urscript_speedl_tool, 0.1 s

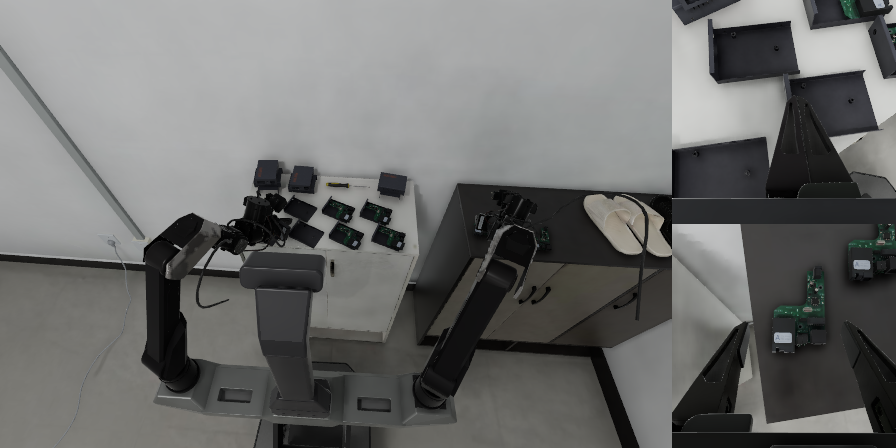R 473 845 651, 17 64 75, 97 0 -22, 69. L -144 861 657, 49 56 67, 80 0 -59, 0. Camera 934, 0 80 60, 100 0 0

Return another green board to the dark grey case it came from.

speedl(in_tool([-0.026, 0.001, 0.054, -0.01, 0.03, -0.01]), a=5) # right
rq_move(88) # right
speedl(in_tool([0.000, 0.002, -0.003, 0.00, 0.00, 0.00]), a=5) # left
rq_move(255) # left
